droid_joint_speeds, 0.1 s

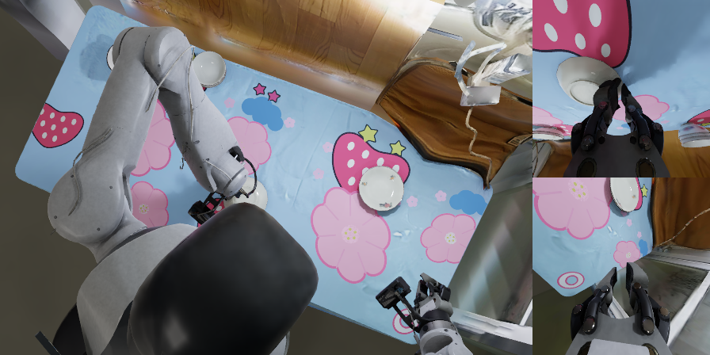R joints 17 -2 -38 -116 -79 -22 5, 391 -280 174, 50 45 -74, 82 5 57, 15. L joints -5 -58 56 -115 104 -37 -16, 215 199 17, 0 0 -100, -13 99 0, 0. Camera 149 -18 1470, 10 11 -99, 74 -67 0

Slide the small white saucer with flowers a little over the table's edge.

[0.00, 0.00, 0.00, 0.00, 0.00, 0.00, 0.00, 0.87, 0.10, -0.22, -0.23, 0.08, -0.22, -0.11, -0.11, 1.00]
